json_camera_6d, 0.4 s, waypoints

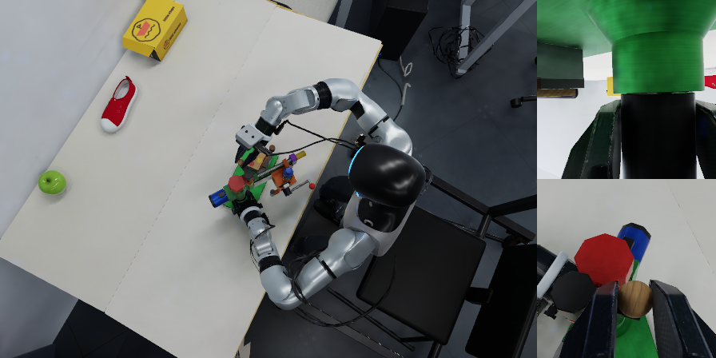R -72 -44 949, -55 75 35, -76 -63 15, 17. L -91 43 1117, -40 -63 66, -89 44 -13, 34. Camera 1159, 0 -24 -97
{"right": {"position": [-0.072, -0.044, 0.949], "rotation": [-0.336, 0.187, -0.923, -0.763, -0.629, 0.150], "gripper": 0.017}, "left": {"position": [-0.091, 0.043, 1.117], "rotation": [0.209, 0.642, 0.738, -0.891, 0.436, -0.126], "gripper": 0.034}}

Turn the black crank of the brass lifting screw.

{"right": {"position": [-0.041, -0.048, 0.950], "rotation": [-0.339, 0.191, -0.921, -0.766, -0.625, 0.152], "gripper": 0.000}, "left": {"position": [-0.091, 0.043, 1.117], "rotation": [0.209, 0.642, 0.738, -0.891, 0.435, -0.127], "gripper": 0.000}}
